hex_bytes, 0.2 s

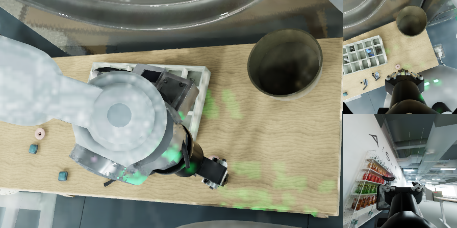R 663 8 -283, 89 -44 12, 8 -11 -99, 98. L -241 701 166, 1 100 0, 88 0 -48, 15. Camera 933, -39 85 34, 91 42 0

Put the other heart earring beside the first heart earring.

80080080080080080000080280479380380880CE8B
